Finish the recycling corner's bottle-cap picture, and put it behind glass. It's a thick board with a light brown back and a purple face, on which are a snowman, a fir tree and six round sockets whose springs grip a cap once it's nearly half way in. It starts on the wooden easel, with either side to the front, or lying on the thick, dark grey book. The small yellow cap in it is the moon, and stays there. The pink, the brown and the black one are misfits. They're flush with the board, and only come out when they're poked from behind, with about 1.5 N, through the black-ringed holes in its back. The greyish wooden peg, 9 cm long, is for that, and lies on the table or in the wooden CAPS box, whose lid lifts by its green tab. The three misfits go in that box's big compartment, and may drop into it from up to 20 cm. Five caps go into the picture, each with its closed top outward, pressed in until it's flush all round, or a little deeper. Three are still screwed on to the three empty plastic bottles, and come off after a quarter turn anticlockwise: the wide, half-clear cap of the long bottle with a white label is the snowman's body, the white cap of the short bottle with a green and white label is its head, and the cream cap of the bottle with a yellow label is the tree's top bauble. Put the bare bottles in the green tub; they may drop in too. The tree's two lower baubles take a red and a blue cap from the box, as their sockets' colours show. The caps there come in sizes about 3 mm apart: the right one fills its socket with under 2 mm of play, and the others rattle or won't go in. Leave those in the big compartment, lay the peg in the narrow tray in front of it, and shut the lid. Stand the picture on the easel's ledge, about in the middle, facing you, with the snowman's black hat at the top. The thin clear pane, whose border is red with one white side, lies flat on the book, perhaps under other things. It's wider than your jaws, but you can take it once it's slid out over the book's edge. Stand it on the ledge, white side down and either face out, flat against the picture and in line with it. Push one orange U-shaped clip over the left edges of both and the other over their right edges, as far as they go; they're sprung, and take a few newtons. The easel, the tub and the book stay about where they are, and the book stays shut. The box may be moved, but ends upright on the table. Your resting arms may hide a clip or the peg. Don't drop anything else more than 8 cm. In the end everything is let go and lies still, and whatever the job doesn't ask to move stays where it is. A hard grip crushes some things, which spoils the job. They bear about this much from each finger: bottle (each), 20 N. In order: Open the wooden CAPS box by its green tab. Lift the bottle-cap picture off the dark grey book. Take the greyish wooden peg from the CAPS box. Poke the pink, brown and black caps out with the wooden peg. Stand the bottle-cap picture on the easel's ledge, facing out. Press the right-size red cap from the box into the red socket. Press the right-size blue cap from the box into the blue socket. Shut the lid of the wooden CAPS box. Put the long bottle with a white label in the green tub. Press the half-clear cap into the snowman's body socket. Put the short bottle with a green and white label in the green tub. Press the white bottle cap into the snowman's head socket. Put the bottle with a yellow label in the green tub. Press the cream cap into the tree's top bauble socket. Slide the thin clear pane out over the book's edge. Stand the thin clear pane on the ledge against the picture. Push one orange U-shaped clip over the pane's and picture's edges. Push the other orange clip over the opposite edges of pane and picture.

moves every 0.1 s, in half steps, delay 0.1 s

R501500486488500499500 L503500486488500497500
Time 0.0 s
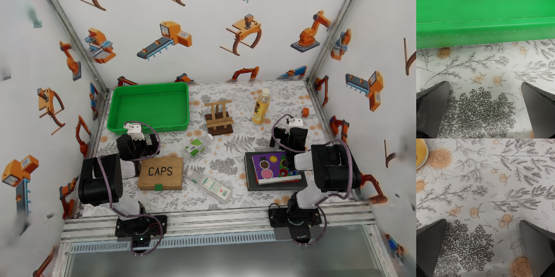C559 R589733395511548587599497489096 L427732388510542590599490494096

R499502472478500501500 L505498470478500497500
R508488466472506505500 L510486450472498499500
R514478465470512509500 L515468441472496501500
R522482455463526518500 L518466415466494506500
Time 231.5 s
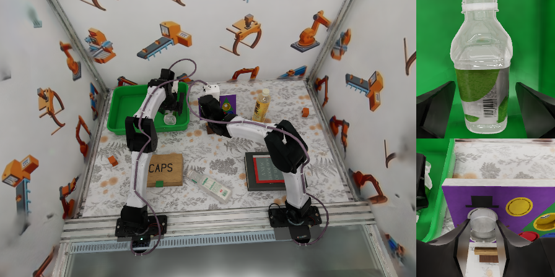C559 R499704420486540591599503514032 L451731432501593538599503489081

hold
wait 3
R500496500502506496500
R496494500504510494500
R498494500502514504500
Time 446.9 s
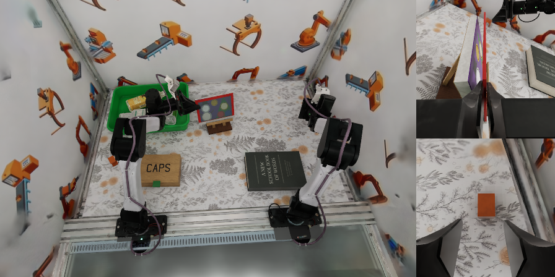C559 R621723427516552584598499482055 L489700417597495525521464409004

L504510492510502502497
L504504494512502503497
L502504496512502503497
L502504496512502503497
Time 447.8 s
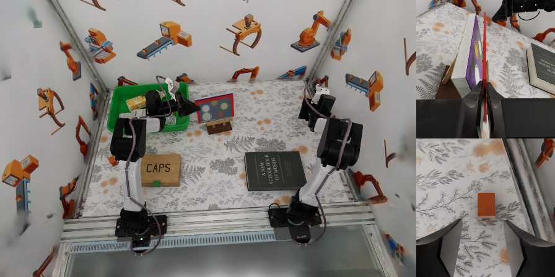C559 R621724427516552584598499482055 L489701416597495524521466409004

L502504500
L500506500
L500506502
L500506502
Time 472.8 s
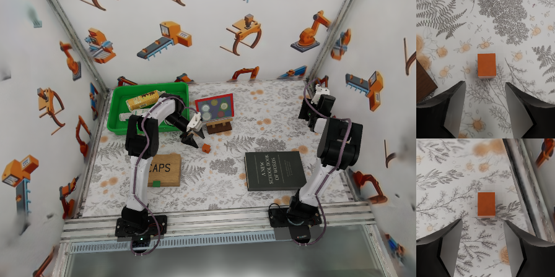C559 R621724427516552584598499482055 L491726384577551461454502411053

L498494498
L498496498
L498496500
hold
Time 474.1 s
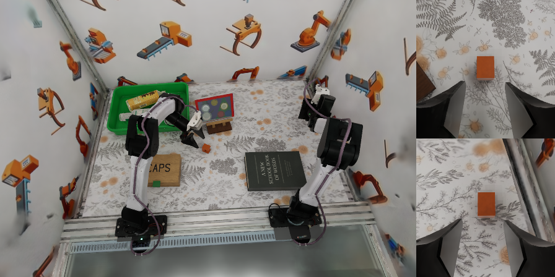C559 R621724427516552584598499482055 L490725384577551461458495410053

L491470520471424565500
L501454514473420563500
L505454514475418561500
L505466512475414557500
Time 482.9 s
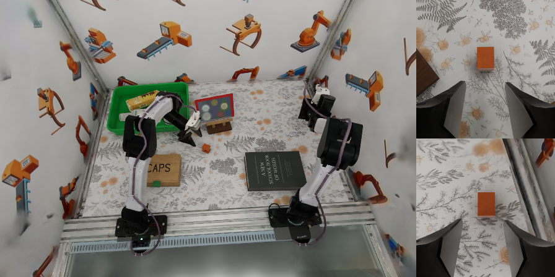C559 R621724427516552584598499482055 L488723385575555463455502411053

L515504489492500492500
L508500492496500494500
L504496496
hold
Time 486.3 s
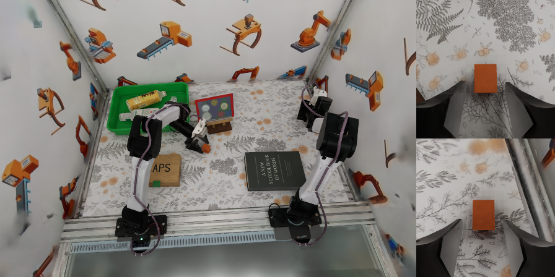C559 R623732431516552584598499482055 L495733381577551462455501411053

R500502498500500500460 L500498500500500500460
R500502498500500500460 L500498500500500500460
R500502498500500500465 L500496500500500500466
R500502498500500500475 L500498500500500500476
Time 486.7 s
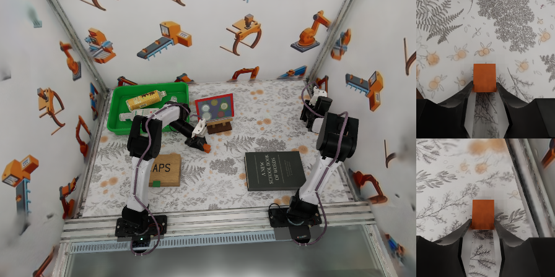C559 R623732431516552584598499482026 L495733381577551462455501411025

R500502498500500500475 L500498500500500500476
R500502498500500500475 L500498500500500500476
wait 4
R498486494496500502490 L500476500
R496472490492500504490 L500456498
R478456491492484496490 L493438514510494498490
R460440494495468488490 L489422530522490497490
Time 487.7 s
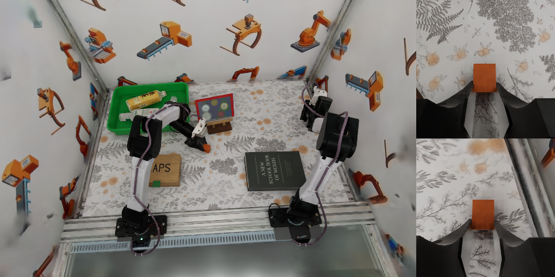C559 R623732431516553583598499482026 L495733381577551462455501410025

R432432493497448476490 L486408577555478489490
R412424498501430468490 L482410621585468482490
R390424497508416462490 L466414637599460481490
R374430494510408458490 L451410648605452483490
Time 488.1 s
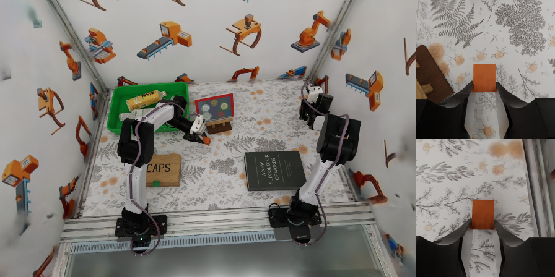C559 R616727430503554584599490503026 L495721386583552480464523410025

R370438488514406459490 L441400643607448485490
R369448480516406459490 L438384639609446485490
R369454474520408459490 L436376631609446483490
R369456472522408461490 L432372623609446483490
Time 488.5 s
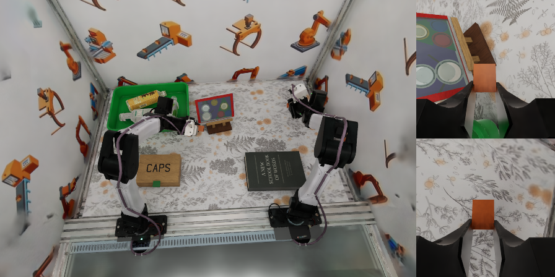C559 R599720431476550583586471542026 L487713397587546518485559421025

R369456470528408463490 L433394607599448485490
R369452470534408466490 L434408593593450486490
R369450470539410470490 L447456574564458491490
R367448468543410474490 L457496560538464496490
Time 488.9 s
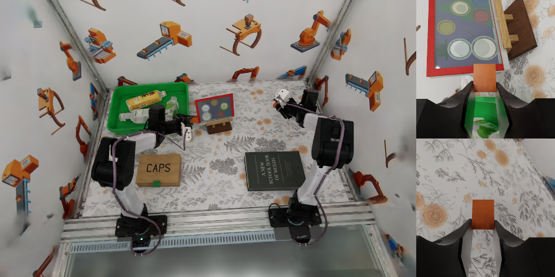C559 R581718429451547574556451567026 L481710405583531546501582443025

R367446468549410478490 L471502559526472497490
R369444468551412480490 L481502555518476499490
R369446470555414487490 L486484551520482499490
R371450474554416491490 L488470547522484499490
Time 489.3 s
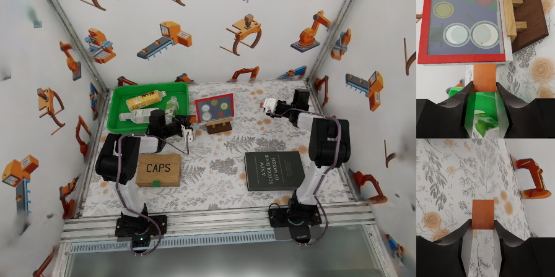C559 R564713426429538559520431570026 L479715408580528554507584447025

R379466476548426494490 L490464544522486499490
R387482477542434498490 L490462542522486499490
R403492480532446499490 L490460542522486499490
R415492486526456501490 L488460541522488499490
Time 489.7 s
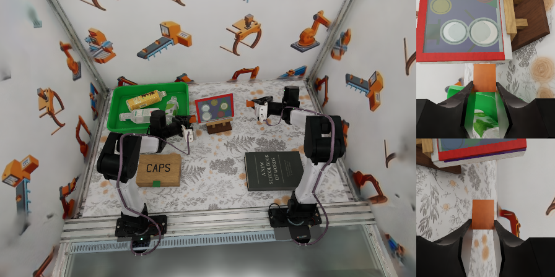C559 R548710425413530541496415553026 L479715409579528555508584447025

R436492493518470501490 L488462539522488499490
R450494498510480500490 L488462539522488499490
R462496496504486502490 L488462536520488499490
R468496497502490502490 L493466528516492499490
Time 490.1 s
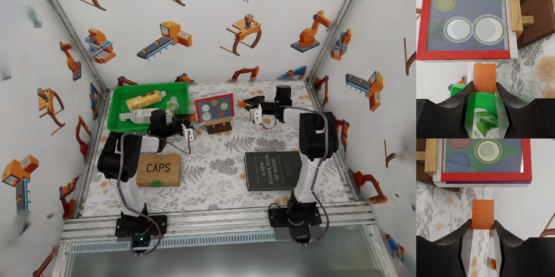C559 R540711425409527532490411545026 L478714411577526558509586450025

R476494493502490502490 L495474518512496499490
R480494493500492502490 L498486508508498500490
R482492491500492502490 L498496502
R482492491500492502490
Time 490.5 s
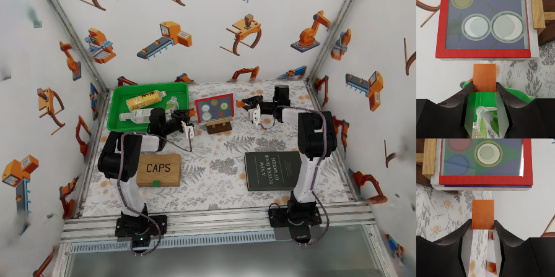C559 R539711426409527532489411544026 L478710414576522561510589456025

R482494491500492502490 L500504498
R482494491498492502490 L500504498
R484496491498492502490 L500504498
R490498492498494502490 L500506498
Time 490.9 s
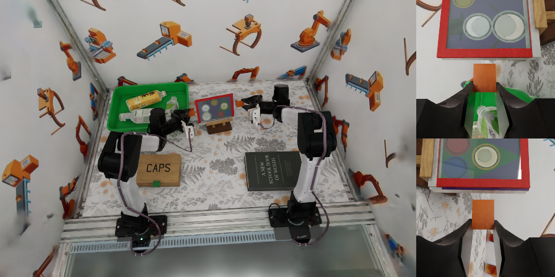C559 R538710426408526531489410543026 L478710414576521562511589456025

R496506492 L500504498
R498508494 L500504498
R500508496 L500504498
R500506496 L500504498
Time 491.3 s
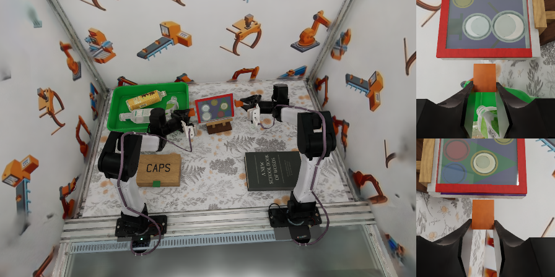C559 R537709425407525528489410543026 L478710414576522562511589456025

R500504498 L500504498
L500504498
L500504498
R520508497492502500490 L500504498
R542512498486502499490 L500504498
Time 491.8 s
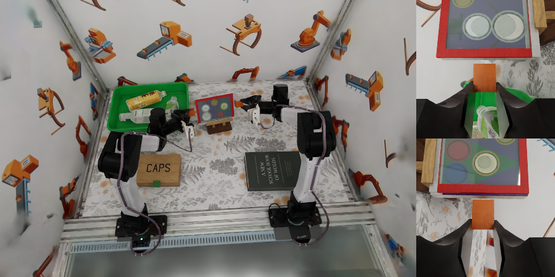C559 R537710425407525528489411544026 L478710414576522562511589456025

R546516496464510502490 L500504498
R546514498446520504490 L500504498
R536514492428528507490
R529516487414534508490 L500504498
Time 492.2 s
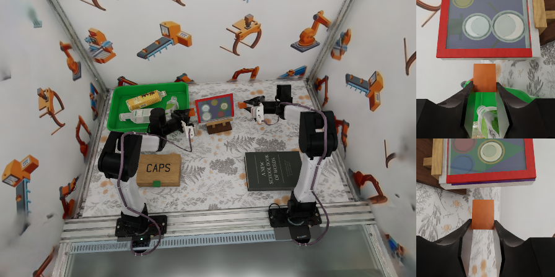C559 R541712424408529527491418557026 L478710414576522562510589456025

R529514487406542506490
R531512489404546506490
R531510487404548504490
R531510487404550504490
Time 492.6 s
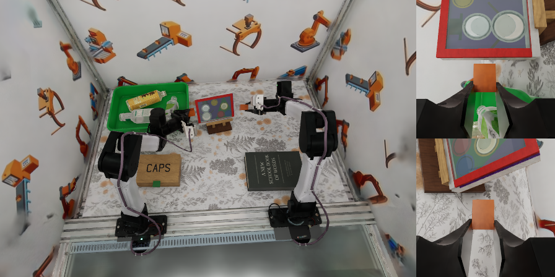C559 R543713423411537527504448585026 L478710414576522562510589456025

R529512487404552504490
R529518485404554504490
R529524483404556504490
R529524483404558504490
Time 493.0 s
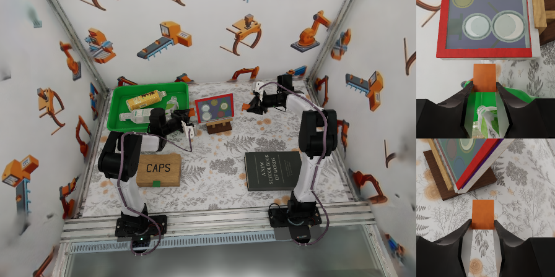C559 R545712422416546527524487596026 L478710414576522562510589456025

R529520485406560504490
R529518485408562502490
R529518485410564502490
R529518487412566502490
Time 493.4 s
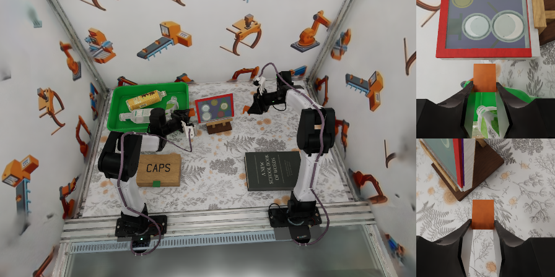C559 R547714422421556526546526585026 L478710414576522562510589456025

R529516487412568502490
R529516489414570500490
R529514489416572500490
R529514489418574498490
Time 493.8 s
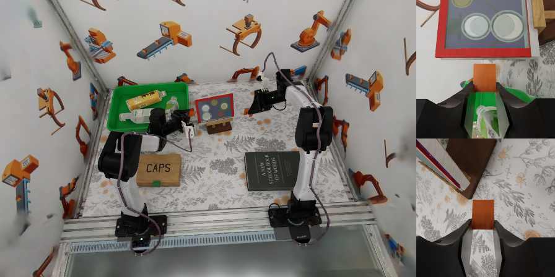C559 R548716421427564523565555553026 L478710414576522562510589456025

R528514491418576498490
R528516493420576496490
R530516493422578496490
R530518491422580494490
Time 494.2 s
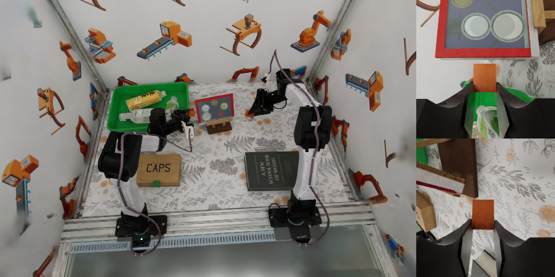C559 R550717421434572520574566509026 L478710414576522562510589456025

R530516491424582493490
R530516493426582493490
R530518491426584491490
R532520491428584489490
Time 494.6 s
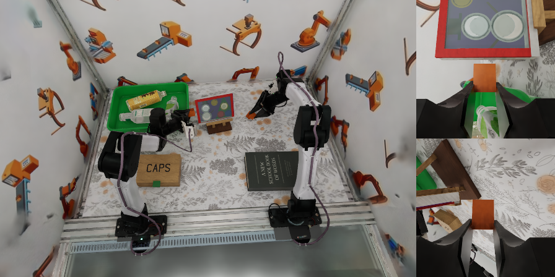C559 R552720420441579516570560462026 L478710414576522562510589456025

R534522492429586487490
R534522492431586485490
R533524489433586483490
R531524487435586481490
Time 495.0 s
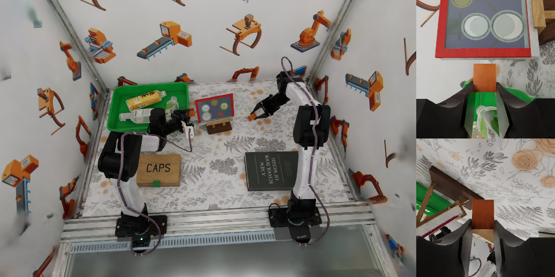C559 R555722419448585511551540424026 L478710414576522562510589456025

R531524487441580479490
R529526487447574480490
R527528487455558480490
R527528487463546482490
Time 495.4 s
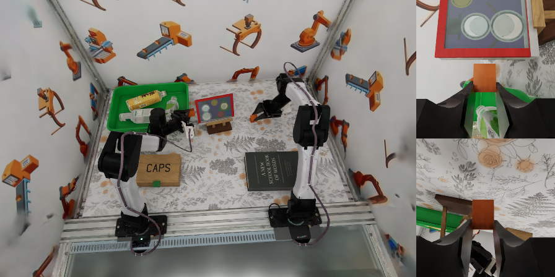C559 R557725418456590505523517404026 L477711414576522562510589456025

R523530489473532485490
R520530491481522487490
R516528491486516489490
R516530491488512489490
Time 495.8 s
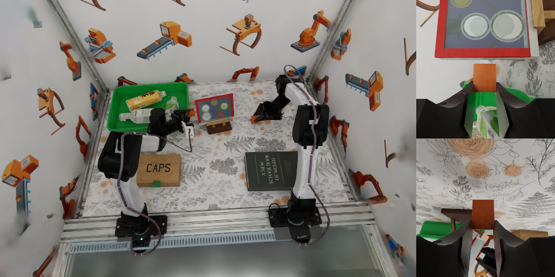C559 R559727417459591502511507401026 L477711414576522562510589456025

R515534489488510491490
R515538489490508492490
R515536489490508492490
R515530489490506492490
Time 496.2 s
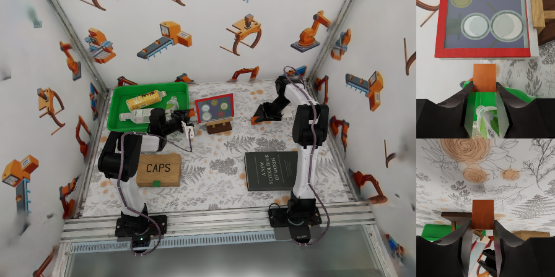C559 R559729417460592501510505401026 L478711414576522562510589456025

R514524493492506492490
R514520493492506492490
R514520493492506492490
R514520493492506492490
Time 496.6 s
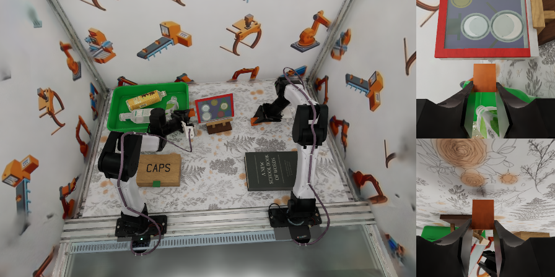C559 R559730417460592501510505401026 L478711414576522561510589456025

R512518493494506492490
R510512492494506494490
R506506496
hold
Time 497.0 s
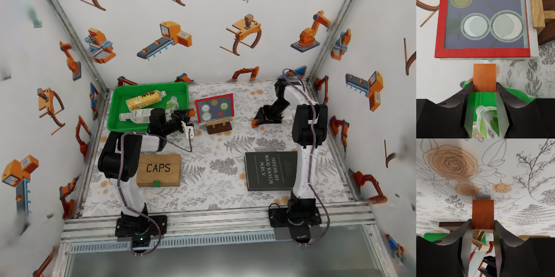C559 R560733416463593499507502400026 L478711414576522561510589456025

hold
R500498500500500500529
R500498500500500500529
R500498500502498500524
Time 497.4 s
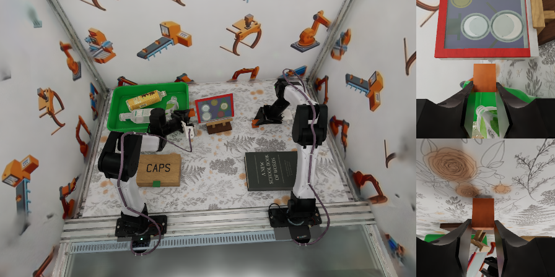C559 R561733416464593499507501400041 L478711414576522561510589456025

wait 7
R500496500
R500496500
R500496500
R500496500
R500496500
R500496500
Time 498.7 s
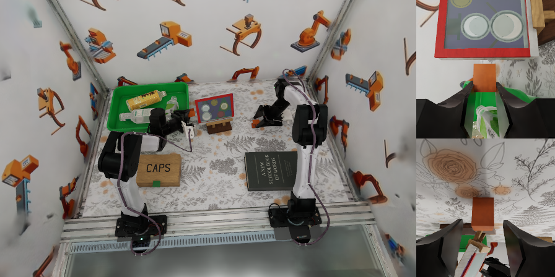C559 R561733416464593499507501400053 L478711414576522561510589456025

R500496500
R500496500
R500496500
R504474496498502500500
R510454492494502500500
R509444488502482504500
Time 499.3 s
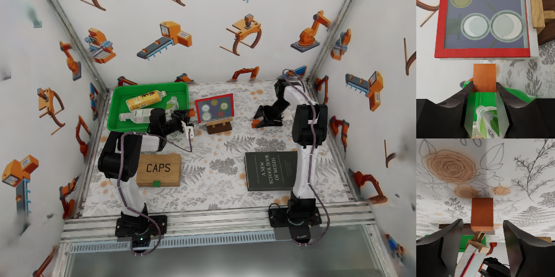C559 R561733415464593498507501400053 L478711414576522561510589456025

R505438486514464509500
R505450474519442515500
R502454466523428519500
R500452466531418523500
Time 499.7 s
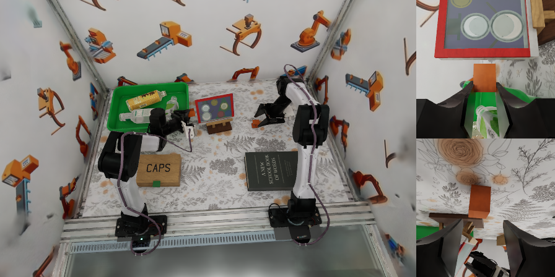C559 R561728414462592497525507403053 L478711414576522561510589456025

R500458464535410528500
R502468462537410530500
R504470466539410530500
R505478470541412532500
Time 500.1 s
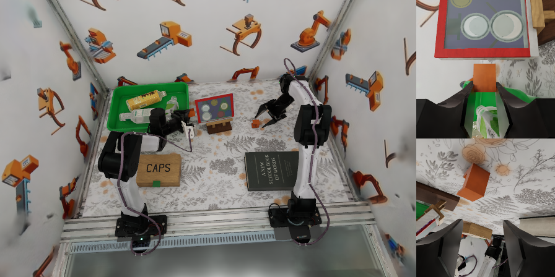C559 R562724410455589495560527425053 L478711414576522561510589456025

R507480474543412532500
R507486480543414532500
R509494482545416532500
R507504484544418534500
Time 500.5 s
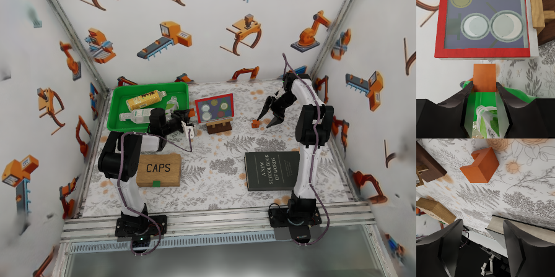C559 R563720408447585495581548465053 L478711414576522561510589456025

R507508484544420534500
R506510492548422534500
R506508496550424536500
R504506502554426537500
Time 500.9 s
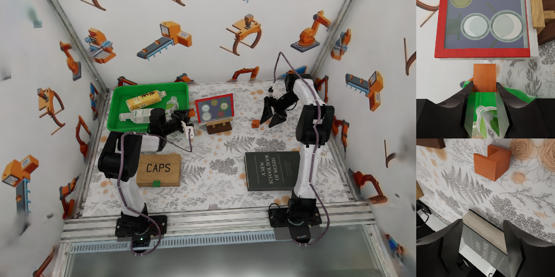C559 R565720406440580492579560512053 L478711414576522561510589456025

R502508506556428537500
R498506508558430537500
R495506512560432537500
R493504518562436537500
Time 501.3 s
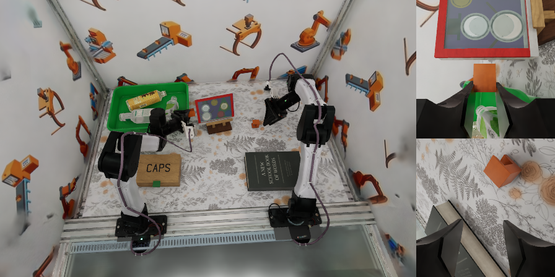C559 R566721407433574492558559556053 L478711414576522561510589456025

R493504520564438537500
R491502524566440537500
R487500525568442537500
R485498527570446537500
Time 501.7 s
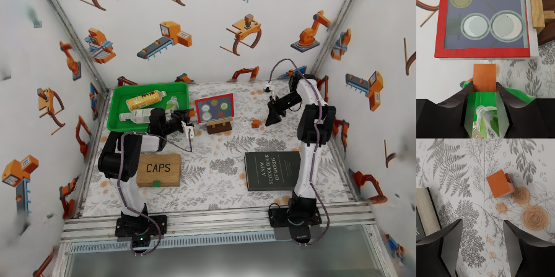C559 R567721410426567494528539588053 L478711414576522561510589456025

R483496527568450537500
R483498523555462533500
R483502517541472530500
R479510511525482525500
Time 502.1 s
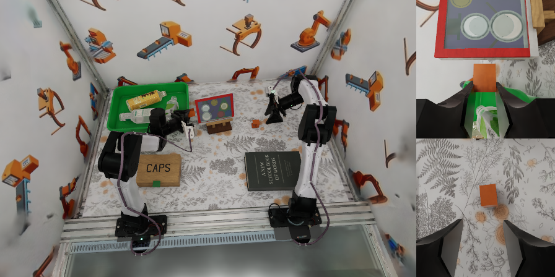C559 R566720413420560497501507600053 L478711414576522561510589456025

R476518507515488521500
R476520499503494516500
R476524495495498514500
R482520497493500512500
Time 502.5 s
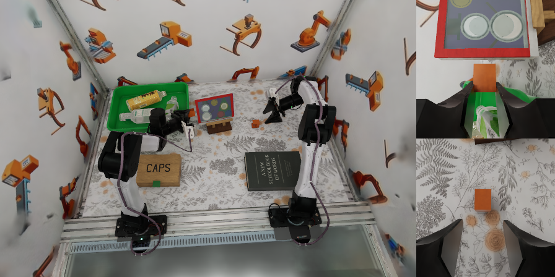C559 R565721414418557497494496600053 L478711414576522561510589456025

R484514499493502512500
R484514499493502512500
R484514497493502512500
R484512497491502512500
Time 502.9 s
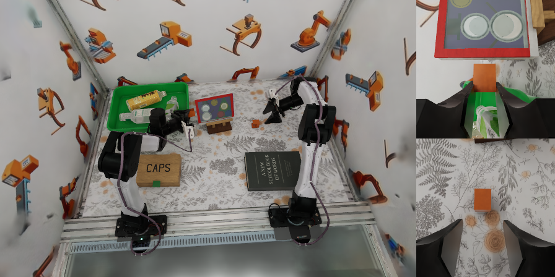C559 R565722414418557497494495600053 L478711414576522561510589456025

R484510497491502512500
R486508497494502510500
R490506498494500506500
R494500498
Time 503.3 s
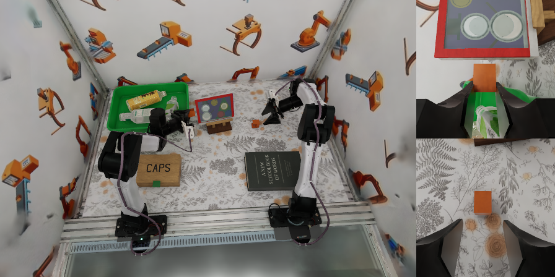C559 R564723414416553497494497600053 L478711414576522561510589456025

R496500498
R500496498
R500492498
R502492498
